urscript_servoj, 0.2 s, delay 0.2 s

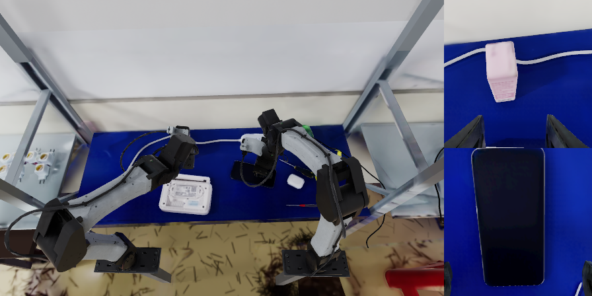R joints 23 104 78 -56 -11 -51, 324 -141 92, 5 22 -97, 96 -27 -1, 98. L joints -40 79 56 -26 -25 -26, 328 133 176, 73 -5 -68, -7 -100 -1, 46. Camera -132 -18 972, 51 2 -86, 2 -100 -1
servoj([0.3983, 1.8229, 1.3691, -0.9848, -0.1842, -0.8863]) # right
rq_move(0) # right
servoj([-0.6899, 1.3749, 0.9798, -0.4606, -0.4424, -0.4457]) # left
rq_move(137) # left

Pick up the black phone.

servoj([0.4078, 1.8366, 1.3911, -0.9795, -0.1979, -0.8925]) # right
rq_move(138) # left
